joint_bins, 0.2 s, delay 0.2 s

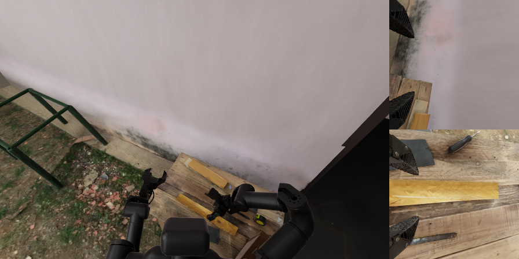R joints -115 -51 142 -124 -92 27 -5, 356 -131 61, 15 40 -90, 87 -49 -8, 79. L joints -2 10 2 -119 8 42 -5, 594 237 154, 95 -11 -28, -12 -99 -1, 95. Camera -63 -33 1232, 70 2 -71, 5 -100 2

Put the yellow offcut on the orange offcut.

134 130 128 131 130 124 126 215 128 128 128 128 128 128 128 255
